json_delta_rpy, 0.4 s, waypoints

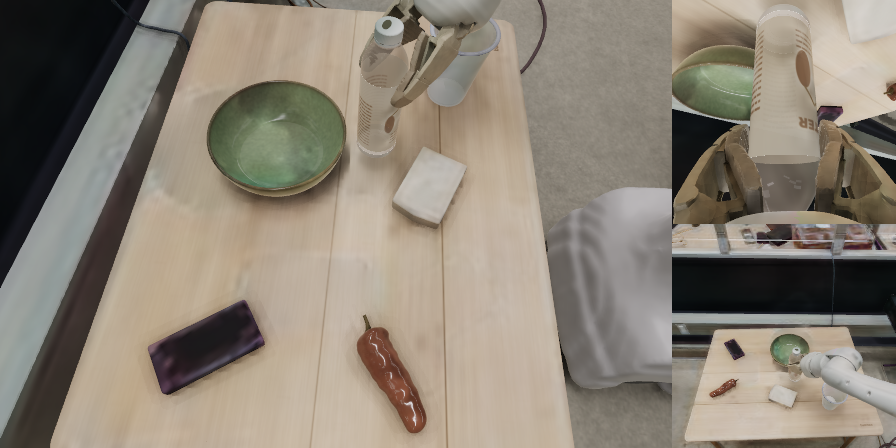R 584 -72 159, 56 44 -70, -62 79 0, 57. Camera 614 338 554, 3 -46 -89, -100 -7 0

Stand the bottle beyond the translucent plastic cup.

{"arm": {"position": {"x": -7.9, "y": -101.8, "z": -2.9}, "rotation": {"roll": -0.6, "pitch": 0.1, "yaw": -15.8}, "grip": 0.10}}
